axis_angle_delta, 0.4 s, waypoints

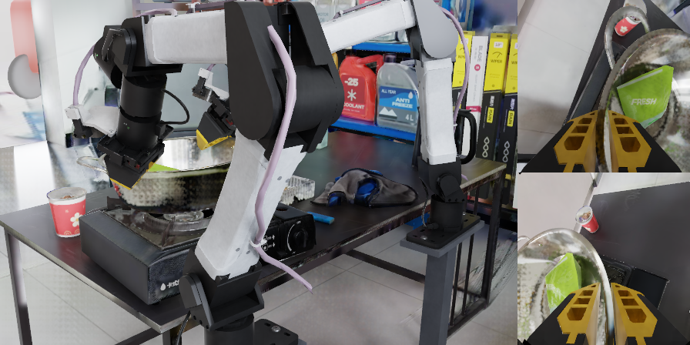R 342 26 182, 53 43 -73, 27 -90 -33, 13. L 259 254 182, 47 -13 -87, 31 -90 30, 10. Camera -439 720 436, 65 -70 -29, -73 -68 0

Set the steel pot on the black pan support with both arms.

right position: -0.5 -0.2 -0.5; rotation: 0.04 -0.84 -0.54 3.1; gripper: 0.0
left position: -0.1 0.3 -0.5; rotation: 0.08 -0.97 -0.21 3.3; gripper: 0.0
